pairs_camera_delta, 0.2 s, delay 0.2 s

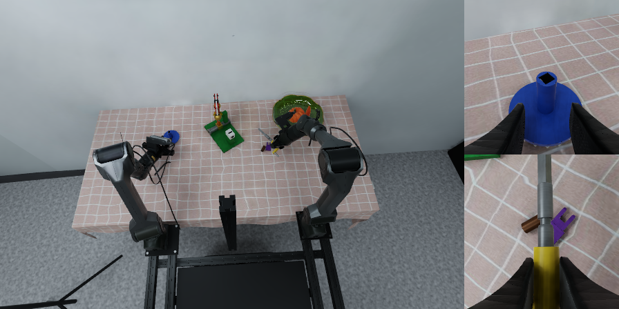R 190 -45 1070, -34 28 90, 80 -42 43, 19. L -301 -67 1125, 27 -59 76, 96 25 -15, 33. Camera 1011, -2 -46 -89

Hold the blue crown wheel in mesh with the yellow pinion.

R: position x=+0 y=+0 z=+0 rotation rx=+0.0 ry=+0.0 rz=+0.1 grip=-19 | L: position x=+6 y=-14 z=+17 rotation rx=+0.0 ry=-0.1 rz=-0.1 grip=+1
